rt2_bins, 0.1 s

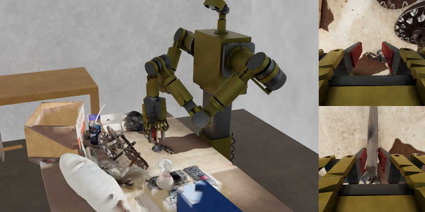R 362 -25 17, 0 7 -100, -97 -25 -2, 24. L 411 190 136, -13 -12 -98, 70 -71 0, 43. Camera 953 1671 862, -33 -88 -34, -94 35 0

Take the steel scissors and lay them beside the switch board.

0 128 128 130 128 128 128 211 125 115 130 124 131 133 121
